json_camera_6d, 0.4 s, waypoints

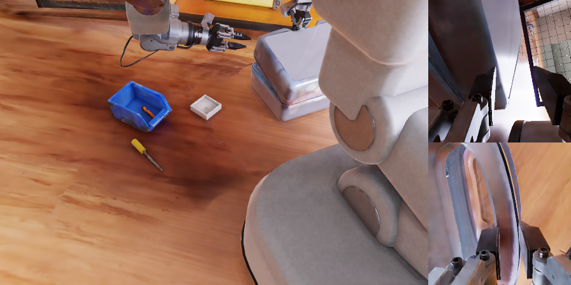R 302 -390 1322, -6 65 75, -34 -73 60, 16. L 96 -309 1087, 94 4 33, 32 -43 -85, 35. Camera 867, 0 -66 -75
{"right": {"position": [0.302, -0.390, 1.322], "rotation": [-0.940, 0.218, -0.263, -0.336, -0.725, 0.601], "gripper": 0.016}, "left": {"position": [0.096, -0.309, 1.087], "rotation": [-0.107, -0.904, 0.414, 0.319, -0.426, -0.847], "gripper": 0.035}}

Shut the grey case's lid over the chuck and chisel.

{"right": {"position": [0.302, -0.375, 1.331], "rotation": [-0.939, 0.216, -0.267, -0.339, -0.717, 0.610], "gripper": 0.001}, "left": {"position": [0.096, -0.309, 1.087], "rotation": [-0.107, -0.904, 0.414, 0.319, -0.426, -0.847], "gripper": 0.035}}
